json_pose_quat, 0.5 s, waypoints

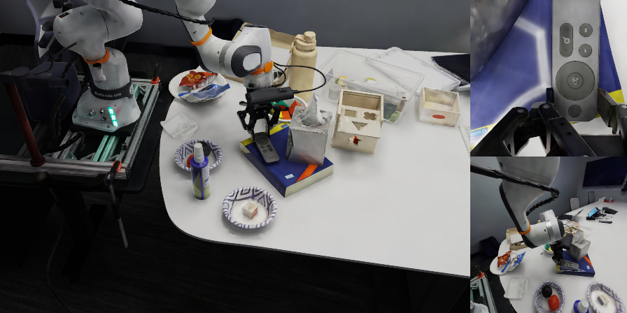R 480 -67 66, 10 -27 -96, -92 -39 1, 47. Camera 505 -1120 969, -7 72 -69, 99 10 0
{"arm": {"position": [0.480, -0.067, 0.066], "rotation": [0.084, 0.824, -0.548, 0.116], "gripper": 0.047}}

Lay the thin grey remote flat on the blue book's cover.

{"arm": {"position": [0.487, -0.065, 0.059], "rotation": [0.079, 0.823, -0.551, 0.115], "gripper": 0.007}}
